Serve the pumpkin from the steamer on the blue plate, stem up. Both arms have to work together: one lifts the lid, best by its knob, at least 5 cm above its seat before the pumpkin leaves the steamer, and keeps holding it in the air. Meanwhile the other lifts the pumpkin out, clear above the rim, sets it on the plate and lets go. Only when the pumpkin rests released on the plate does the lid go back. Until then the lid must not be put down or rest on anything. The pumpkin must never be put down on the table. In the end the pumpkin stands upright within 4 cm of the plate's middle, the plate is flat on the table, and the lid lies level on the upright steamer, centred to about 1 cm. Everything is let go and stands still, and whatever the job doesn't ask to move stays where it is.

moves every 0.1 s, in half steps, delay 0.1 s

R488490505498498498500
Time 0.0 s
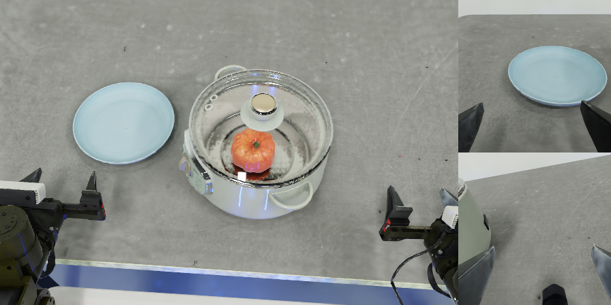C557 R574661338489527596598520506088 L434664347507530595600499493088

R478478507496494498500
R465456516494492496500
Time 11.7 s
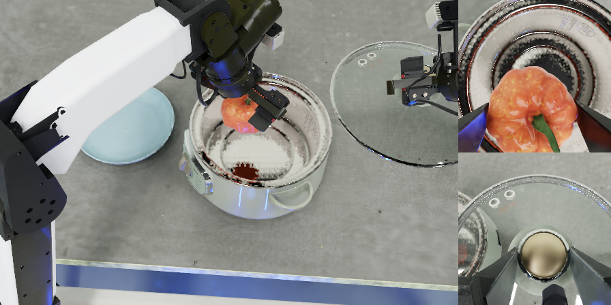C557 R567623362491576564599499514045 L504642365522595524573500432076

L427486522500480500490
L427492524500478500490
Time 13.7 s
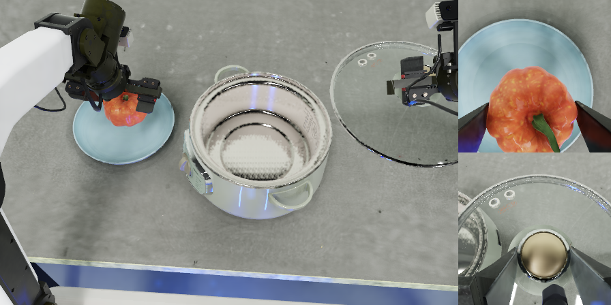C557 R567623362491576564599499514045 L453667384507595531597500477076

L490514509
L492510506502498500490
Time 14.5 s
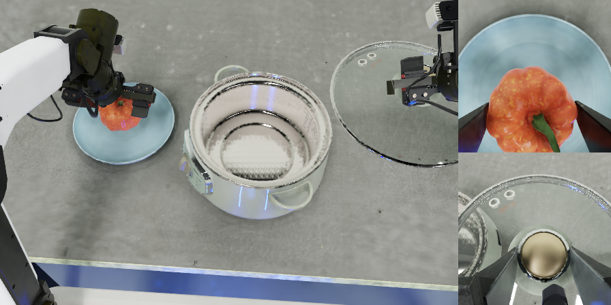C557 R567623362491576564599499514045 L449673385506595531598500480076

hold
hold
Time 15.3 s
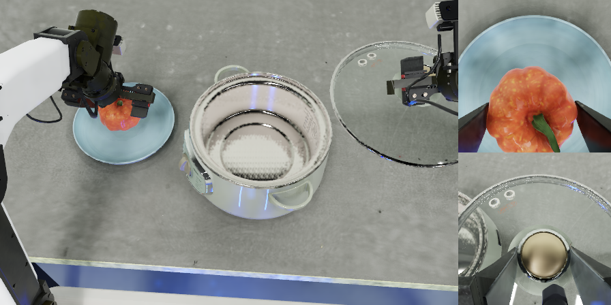C557 R567623362491576564599499514045 L449674386506594532598501480076

L504530502
L504524500
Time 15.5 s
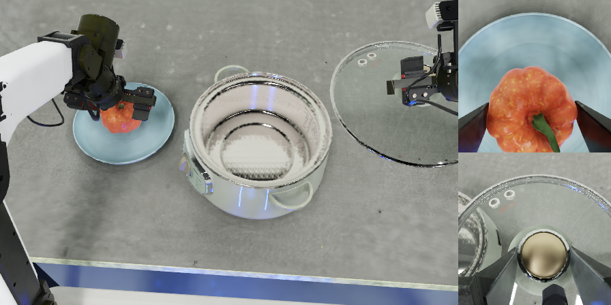C557 R567623362491576564599499514045 L449677386506595532598501480076

L502518500
L502510500500500500514
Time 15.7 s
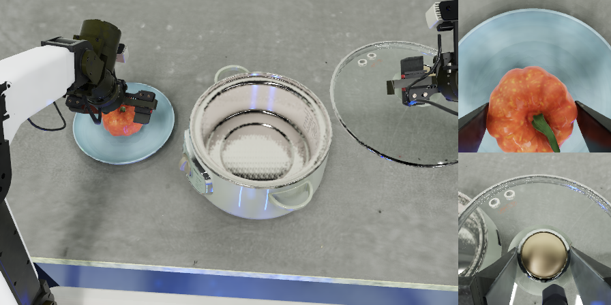C557 R567623362491576564599499514045 L450679386506595532598501480077

L502506500500500500513
L502502498500500500510
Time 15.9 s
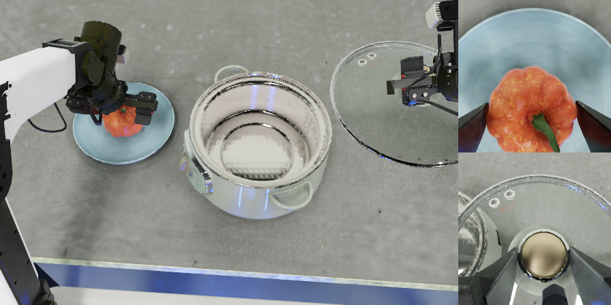C557 R567623362491576564599499514045 L450679386506594532598501480086

L502502498
L502502496
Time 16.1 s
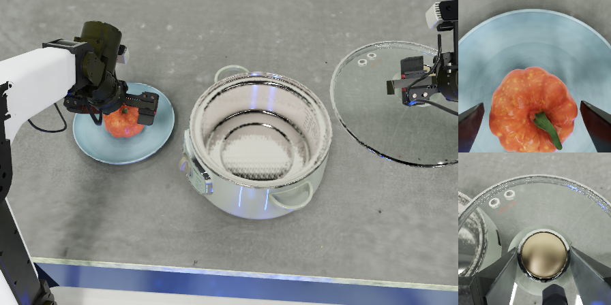C557 R567623362491576564599499514045 L450679386506594532598501480087

L502502496
hold
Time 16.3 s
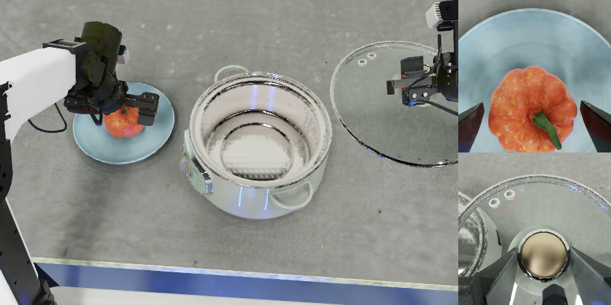C557 R567623362491576564599499514045 L450679386506595532598501480087

R484504501500496502490 L500488496
R468506502500492500490 L498476492
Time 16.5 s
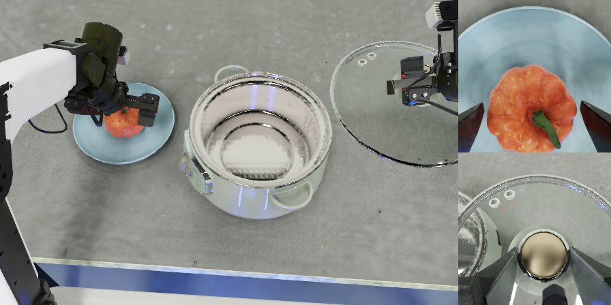C557 R567623362491576564599499515045 L450679386506595532598501480087

R444510503500486502490 L497452482
R432516504498482502490 L495434476
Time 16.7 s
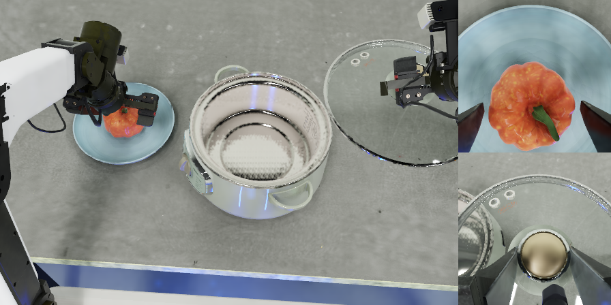C557 R562623362488576564598499520045 L450676385506595532598501480087

R434518504498482502490 L494426468
R440518505498484500490 L492428464
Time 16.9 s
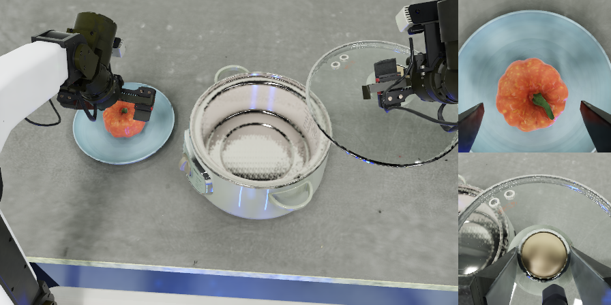C557 R553624362482576563596499528045 L449667382506594533598501480087

R454514505498490500490 L492442468
R448516503498488500490 L494446466
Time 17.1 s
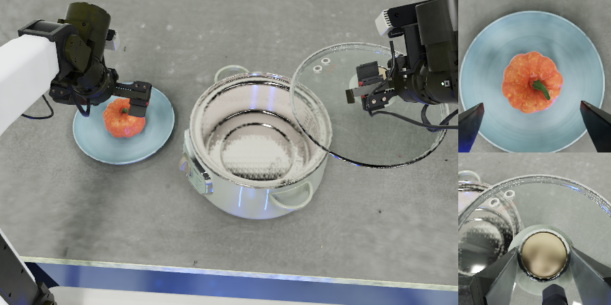C557 R550626363480576562595500531045 L449662380506594533598501480087

R440514503500486500490 L492444462
R428514506500482502490 L494450468
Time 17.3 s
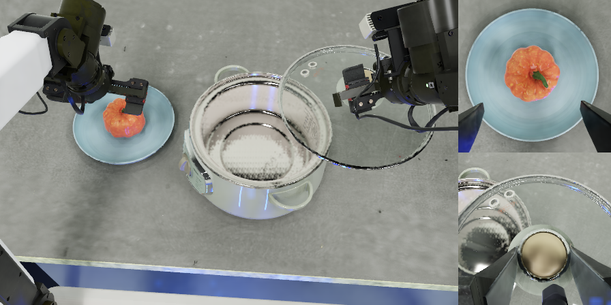C557 R544627363478576561594499535045 L448657377506594532598501480087

R426514506500480502490 L495464476
R426512506500480502490 L497482486
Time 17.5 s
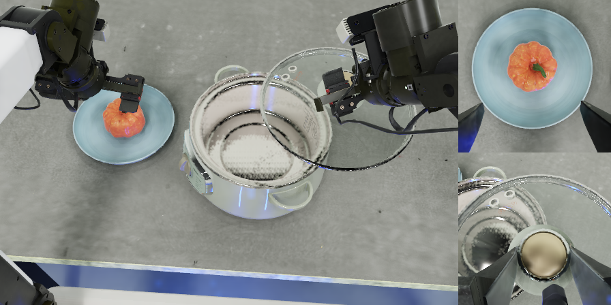C557 R537629363474577559591499541045 L448654375506594532598501480087

R426512504500480502490 L498490494
R426514504500480502490 L500494498
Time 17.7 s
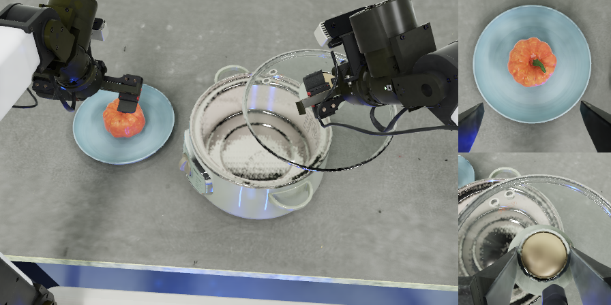C557 R530630364470576557588499547045 L447653374506595532598501480087

R432516504500482500490 L500496498
R454512505500488500490 L500494498
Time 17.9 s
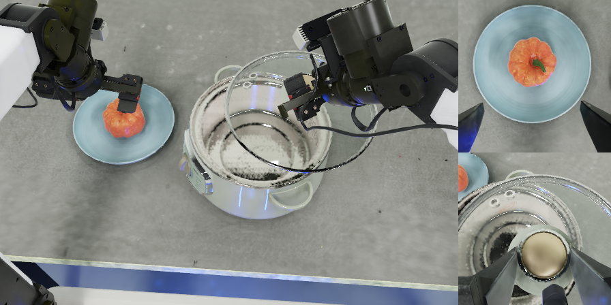C557 R524632364467577555585499552045 L447653374506595532598501480087

R464512504500490502490 L498496498
R468512504500492502490 L500496498
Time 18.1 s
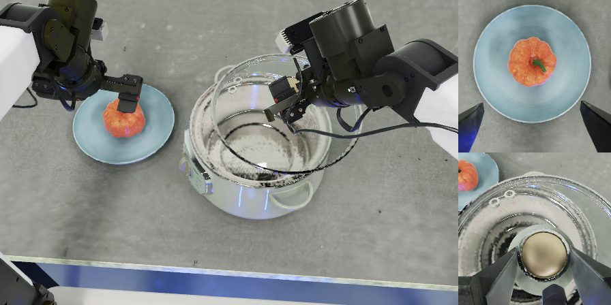C557 R521633364465577554584500555045 L447653374506595532598501480087

R468514502500492500490
R472514500500494500490
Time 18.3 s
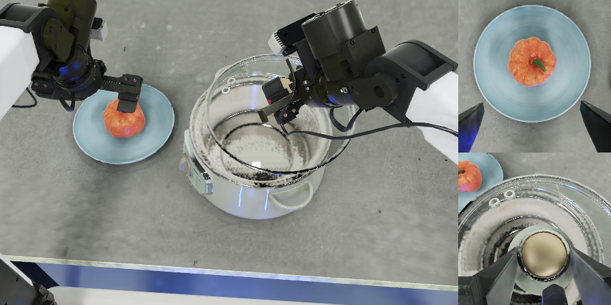C557 R517634364464577553582499557045 L447653374506595532598501480087

R478510501500494500490
R482508503
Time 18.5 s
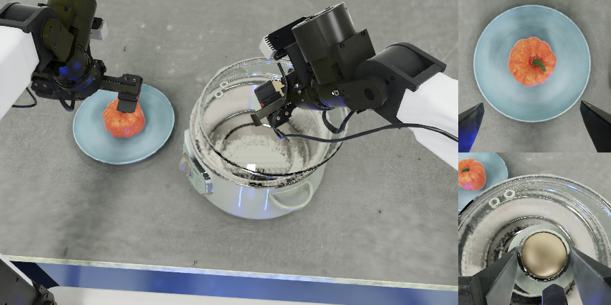C557 R516635364463576553581499558045 L447653374506595532598501480087

R484510503
R484508501500496500490
